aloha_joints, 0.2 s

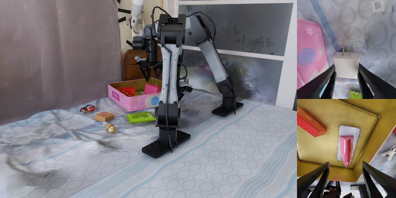R joints 18 120 109 -80 0 19, 380 -105 121, -2 0 -100, -2 -100 0, 76. L joints -55 101 64 -45 -2 52, 197 -42 40, 11 -9 -99, -95 28 -13, 48. Camera -494 851 455, 65 -69 -33, -73 -69 0
[-0.961, 1.766, 1.111, -0.777, -0.039, 0.904, 0.49, 0.314, 2.093, 1.910, -1.403, -0.003, 0.338, 0.77]

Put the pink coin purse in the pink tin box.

[-0.960, 1.773, 1.104, -0.780, -0.024, 0.916, 0.04, 0.311, 2.084, 1.905, -1.401, -0.002, 0.335, 0.77]
